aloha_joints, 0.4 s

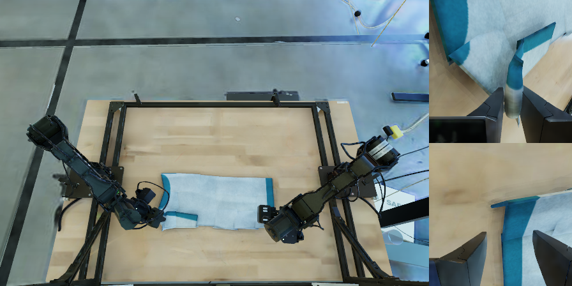R joints 36 97 62 -52 8 -52, -147 -202 68, 8 10 -99, 6 99 11, 38. L joints -44 70 18 2 -22 -104, -151 224 48, -16 -67 -73, -31 -66 68, 12. Camera -298 38 1049, 41 -1 -91, -1 -100 1
[-0.767, 1.225, 0.310, 0.037, -0.376, -1.820, 0.15, 0.620, 1.697, 1.075, -0.902, 0.134, -0.911, 0.48]

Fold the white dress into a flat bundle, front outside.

[-0.767, 1.225, 0.310, 0.037, -0.376, -1.820, 0.00, 0.571, 1.674, 1.029, -0.846, 0.077, -0.959, 0.48]
